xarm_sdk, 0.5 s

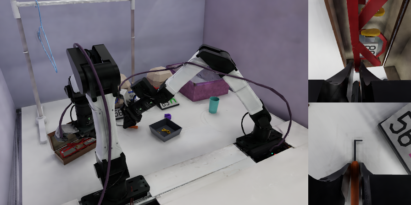R 352 150 19, 47 65 -60, 81 -59 -1, 13. L 298 297 37, 10 2 -99, 93 34 10, 10. Camera -466 417 610, 78 -39 -49, -45 -89 1
right.set_servo_cartesian([351.9, 149.7, 18.9, -179.3, -53.5, 53.1])
right.set_gripper_position(115)
left.set_servo_cartesian([297.9, 297.3, 36.8, 174.1, 0.7, 109.9])
left.set_gripper_position(87)

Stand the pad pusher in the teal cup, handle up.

right.set_servo_cartesian([352.4, 146.2, 46.1, -179.5, -53.0, 53.6])
right.set_gripper_position(0)
left.set_servo_cartesian([295.4, 295.9, 37.4, 173.6, 1.0, 109.9])
left.set_gripper_position(0)
